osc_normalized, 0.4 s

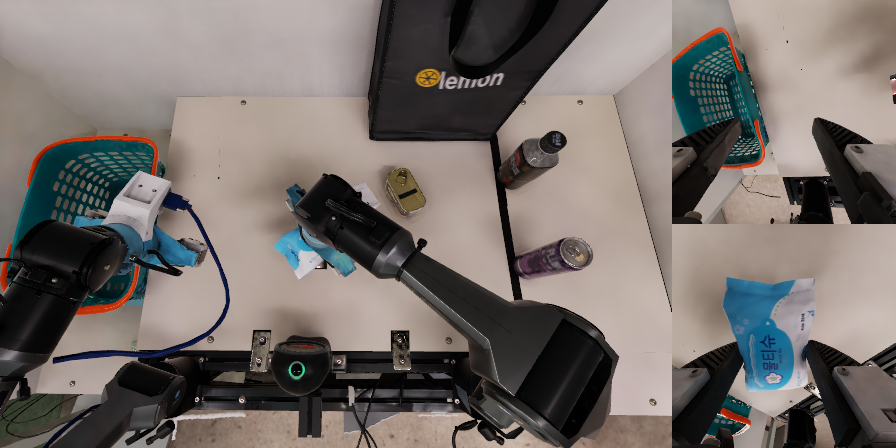R 252 14 252, 10 11 -99, -81 -58 -14, 76. L 244 279 298, 32 17 -93, -28 -93 -26, 91. Camera 111 -25 834, 28 1 -96, 0 -100 -1

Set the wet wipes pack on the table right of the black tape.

[-0.003, -0.076, 0.040, 0.000, -0.006, 0.000, 0.24, 0.000, 0.000, 0.000, 0.000, 0.000, 0.000, -1.00]
